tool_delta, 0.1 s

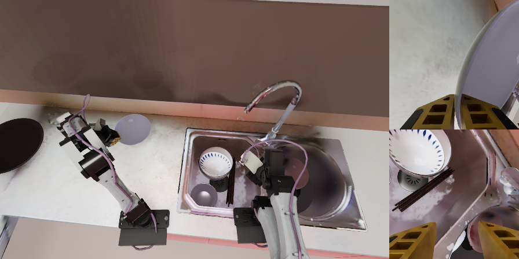R 247 837 347, -6 82 57, 67 -39 64, 44. L -359 853 501, 52 76 38, 63 -65 43, 4. Camera 1145, 0 84 54, 100 1 0

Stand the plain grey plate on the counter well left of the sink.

R490503509501499513501 L516473485501503493496
